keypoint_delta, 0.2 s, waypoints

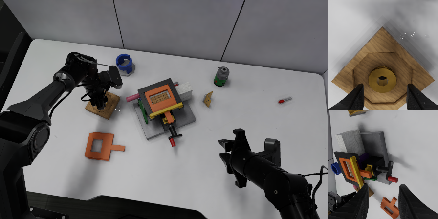R 160 654 159, -31 79 53, 10 59 -80, 31. L -228 815 379, -1 100 -1, 35 -1 -94, 45. Camera 870, 0 92 38, 100 0 0

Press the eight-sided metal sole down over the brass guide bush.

R499499500503499505504504497 L500477502500501506502499498
